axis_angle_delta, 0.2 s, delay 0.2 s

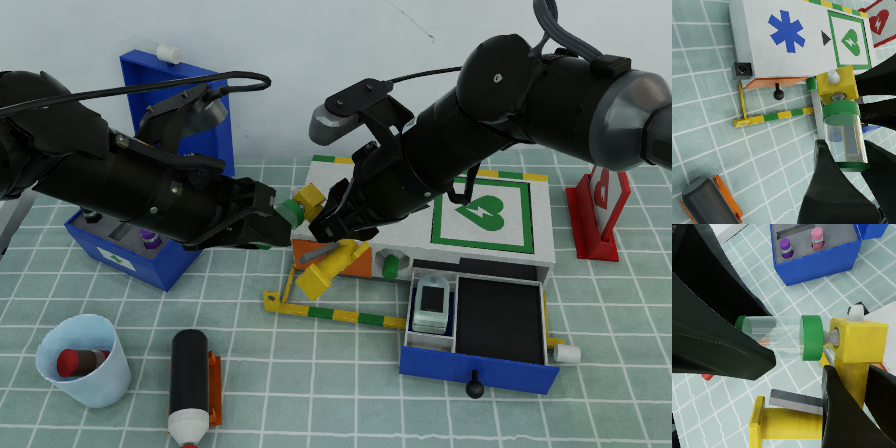R 366 46 158, 16 65 -74, 80 -52 -28, 20. L 334 102 184, 27 -59 -76, -34 -80 49, 27. Camera 10 22 557, 66 3 -75, 0 -100 -4

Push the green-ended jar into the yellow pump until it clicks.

right position: 0.0 0.0 0.0; rotation: -0.28 0.20 -0.94 0.1; gripper: 0.0
left position: 1.0 -0.6 -0.2; rotation: 0.55 -0.47 0.69 0.8; gripper: 0.0
